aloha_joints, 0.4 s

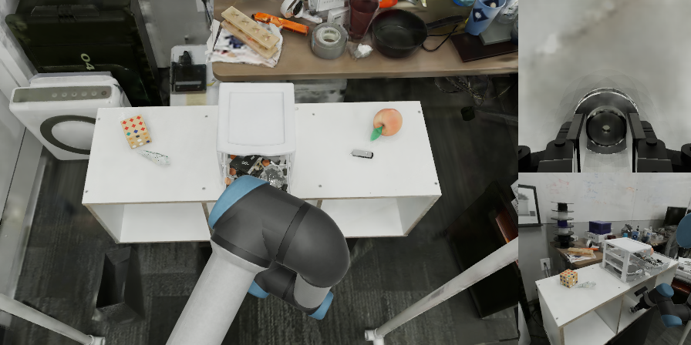R joints -210 -21 110 -205 -76 -27, 614 -133 -256, 48 0 -88, 0 -100 1, 24. Camera 108 -77 1053, 46 -1 -89, -2 -100 0
[-3.669, -0.369, 1.921, -3.570, -1.327, -0.475, 0.28]

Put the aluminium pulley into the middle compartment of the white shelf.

[-3.666, -0.356, 1.904, -3.571, -1.320, -0.469, 0.00]
